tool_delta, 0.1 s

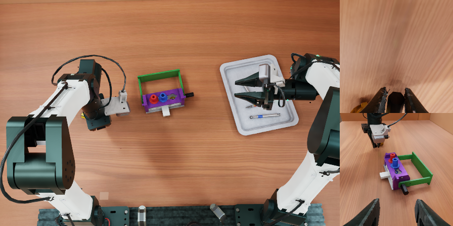R 181 744 326, -97 22 12, 12 -1 99, 32. L -226 868 271, 1 100 -6, 32 -6 -95, 15. Camera 892, -2 95 33, 100 2 0

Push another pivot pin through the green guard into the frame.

R500500500500500500501 L506486452509504475485
